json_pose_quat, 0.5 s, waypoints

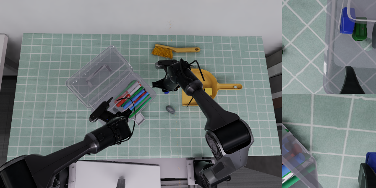R 346 -155 64, -3 -1 -100, 7 -100 1, 17. L 197 68 92, 14 12 -98, 71 -70 2, 36. Camera 147 12 868, 21 -6 -98, -1 -100 6
{"right": {"position": [0.346, -0.155, 0.064], "rotation": [0.003, 0.999, 0.036, -0.017], "gripper": 0.017}, "left": {"position": [0.197, 0.068, 0.092], "rotation": [0.028, -0.918, -0.385, -0.089], "gripper": 0.036}}

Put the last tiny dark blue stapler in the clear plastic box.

{"right": {"position": [0.309, -0.094, 0.112], "rotation": [-0.035, 0.992, 0.121, -0.019], "gripper": 0.000}, "left": {"position": [0.156, 0.112, 0.095], "rotation": [-0.023, -0.865, -0.501, -0.025], "gripper": 0.037}}
